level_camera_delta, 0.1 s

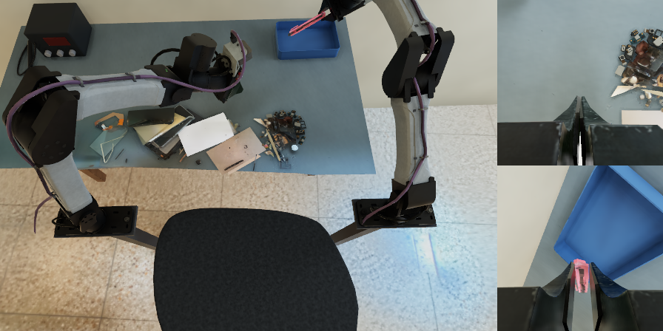R 225 659 751, -14 83 54, 45 54 -72, 15. L -32 677 496, 71 54 45, 54 0 -84, 0. Camera 780, -1 93 36, 100 1 0

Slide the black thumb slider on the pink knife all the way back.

R499507513503509500485 L500500500500500500500
